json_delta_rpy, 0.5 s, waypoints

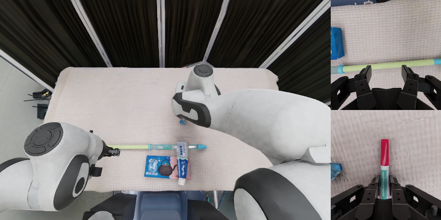R 606 -113 20, 1 -1 -100, 99 -14 1, 15. L 310 237 150, 0 0 -100, -1 100 0, 55. Camera 281 -1 749, 37 3 -93, 8 -100 0

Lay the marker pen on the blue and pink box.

{"right": {"position": {"x": -2.3, "y": 0.2, "z": 47.8}, "rotation": {"roll": 0.0, "pitch": 0.6, "yaw": 0.0}, "grip": 0.00}, "left": {"position": {"x": 0.3, "y": 0.3, "z": 0.1}, "rotation": {"roll": 0.0, "pitch": -0.1, "yaw": 0.0}, "grip": 0.65}}
